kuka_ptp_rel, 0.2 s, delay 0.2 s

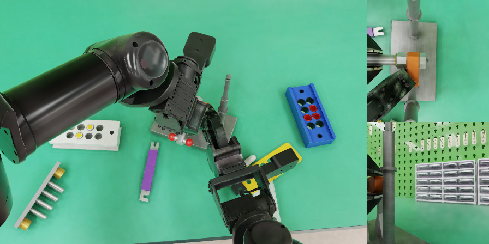R joints -22 -17 68 -79 -132 -40 21, 555 -13 100, 96 29 -1, -1 0 -100, 24. L joints -80 15 -100 -61 131 53 43, 525 31 107, 20 -8 -98, -39 -92 -1, 15. Camera 150 52 831, 47 -2 -88, -5 -100 0

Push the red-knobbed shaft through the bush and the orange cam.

R: PTP_REL {A1 0.08, A2 -0.13, A3 -0.17, A4 -0.07, A5 -0.51, A6 0.35, A7 0.48}
R: GRIP(36.9)
L: PTP_REL {A1 -0.14, A2 -0.51, A3 -0.11, A4 1.13, A5 0.20, A6 0.77, A7 -0.48}
L: GRIP(27.6)
